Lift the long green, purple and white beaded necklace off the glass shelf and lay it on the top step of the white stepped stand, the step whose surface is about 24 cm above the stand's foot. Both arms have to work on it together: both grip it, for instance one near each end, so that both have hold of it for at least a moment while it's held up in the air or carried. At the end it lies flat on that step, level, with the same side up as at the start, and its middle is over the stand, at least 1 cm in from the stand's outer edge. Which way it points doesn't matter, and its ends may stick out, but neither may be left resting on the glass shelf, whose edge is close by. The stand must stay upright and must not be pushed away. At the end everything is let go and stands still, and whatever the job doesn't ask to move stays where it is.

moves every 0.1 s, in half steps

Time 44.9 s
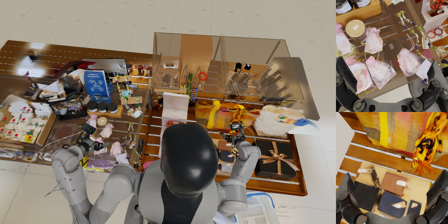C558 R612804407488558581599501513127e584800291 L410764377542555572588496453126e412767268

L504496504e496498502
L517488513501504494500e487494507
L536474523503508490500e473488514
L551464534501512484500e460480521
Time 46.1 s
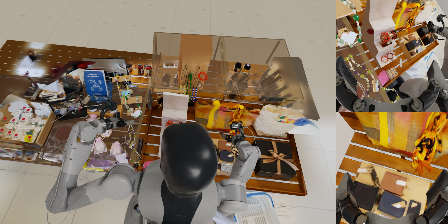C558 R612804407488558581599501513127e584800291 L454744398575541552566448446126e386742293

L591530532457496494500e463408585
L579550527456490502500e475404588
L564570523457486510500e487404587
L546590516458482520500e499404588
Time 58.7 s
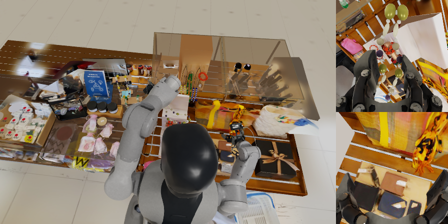C558 R612804407488558581599501513127e584800291 L491760431481595526558489581039e475668349

L503494510502498500490
L503492512
L503494510
L505494508500498500490
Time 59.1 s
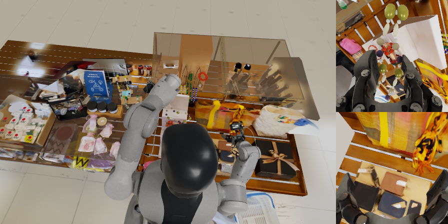C558 R612804407488558581599501513127e584800291 L492759432481594527557489581039e476669350

L505494508
L503494510502498500490
L501494510
L503496508
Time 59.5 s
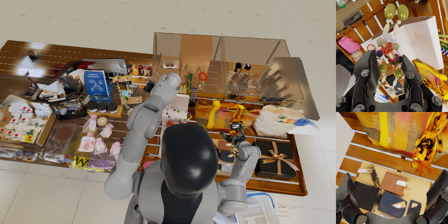C558 R612804407488558581599501513127e584800291 L492758434481595526556489582039e479670349

L501496506
L500498502
hold
hold
L502496502
L502498502
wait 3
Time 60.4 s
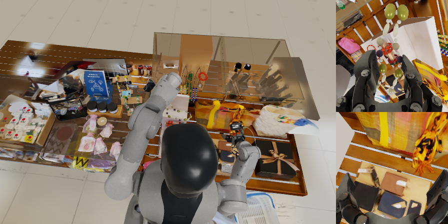C558 R612804407488558581599501513127e584800291 L492758434481595526556489582039e480670349

R486490501503498492460
R472482504509496485460
R450470506514490479460
R442466505516488473469
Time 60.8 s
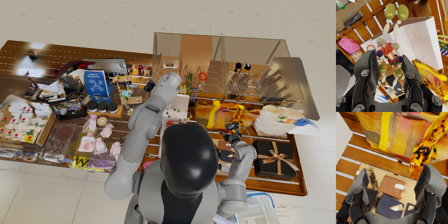C558 R608800408493554584598490515083e582801289 L492758434481594526556489582039e480670349

R436462503518488470481
R434464502518488470492
R434466500516488473500
R434466500516488473500
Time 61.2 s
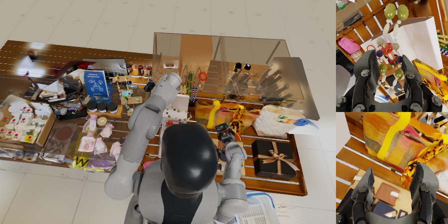C558 R594790409498543590591463520065e579800282 L492758434481594526556489582039e480670349

R436464499518488470500
R436464497518488470500
R436466497516488473500
R435466495516488473500
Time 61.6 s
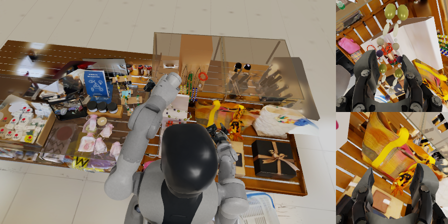C558 R582782408500531595579442519065e581799277 L492758434481594526556489582039e480670349

R437466495516488471500
R435466495516488471500
R435464495518488470500
R433464494518486470500
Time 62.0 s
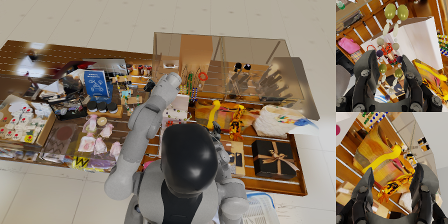C558 R570775407499520598562424516065e587798275 L492758434481594526556489582039e480670349

R435466493516486471500
R437464493516488471500
R437462495518488470500
R435462493518488470500
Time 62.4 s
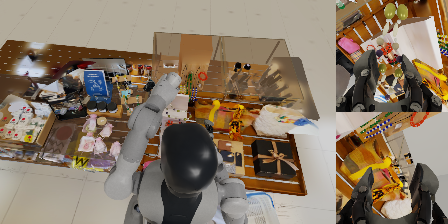C558 R558767406495508600542410510065e593797278 L492758434481594526556489582039e480670349

R435462493518488470500
R435460495516488473500
R435460495516488471500
R437460495518488470500
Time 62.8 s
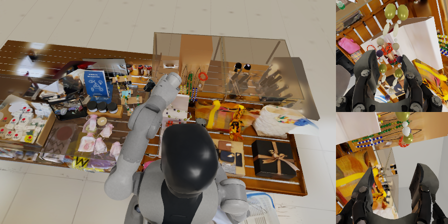C558 R545759404488498599522402501065e596797285 L492758434481594526556489582039e480670349

R438470497518488470500
R442478499514490475500
R458488500509494483500
R466492501509494485500e526490542
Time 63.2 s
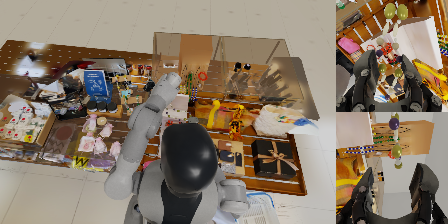C558 R535755404482491598506400492065e599796292 L492758434481594526556489582039e480670349

R468496503509494485500e532486545
R470496503507494487500
R476496502505496490500
R486498503503498494500
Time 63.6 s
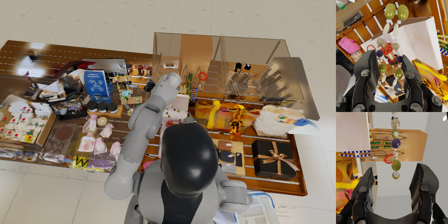C558 R530755404478489597498401488065e602795298 L492758434481594526556489582039e480670349

R486498503504498496500e519488531
R486498503504498496500e521484536
R484498503503498492500
R484498503503498494500
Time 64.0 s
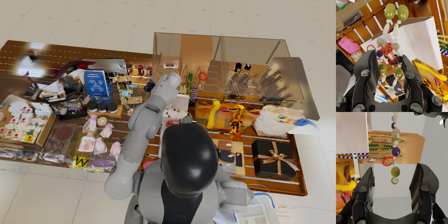C558 R527755405477487596495401486065e605793303 L492758434481594526556489582039e480670349

R488498503
R492498503e510492519
R496498500e511490517
hold
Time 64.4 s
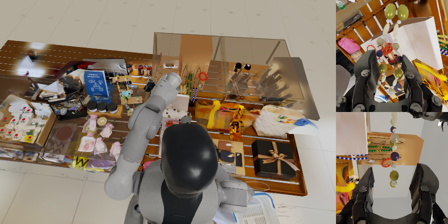C558 R526754405476487596494401485065e605792306 L492758434481594526556489582039e480670349

hold
hold
hold
R500500500500500498460
R500500500500500498460
